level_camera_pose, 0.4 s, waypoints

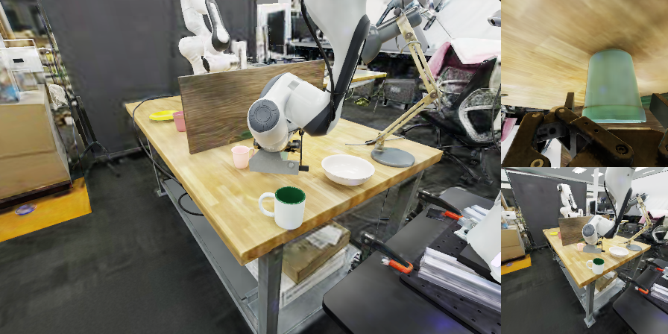R 91 378 792, 19 62 76, -97 1 24, 88. Camera 439, -1 49 87, 100 2 0
R523594448519562576403501524088

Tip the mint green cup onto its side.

R523599451519562576403500524088
